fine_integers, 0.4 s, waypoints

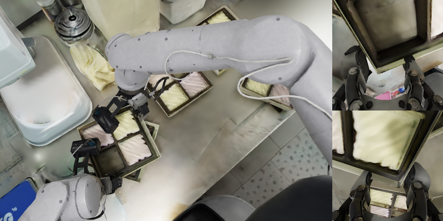R 469 -86 68, -15 18 -97, 99 4 -14, 56. L 358 92 69, 8 -20 -98, -51 -85 13, 57. Camera 225 -2 881, 22 -18 -96, -64 -77 0
46869,-8554,6797,-20286,-20809,-422,5650,35813,9187,6933,28565,-7698,1975,5676

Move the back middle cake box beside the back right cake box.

46995,-8323,5767,-20273,-20879,-431,5486,36372,9226,5758,28568,-7650,2179,5506
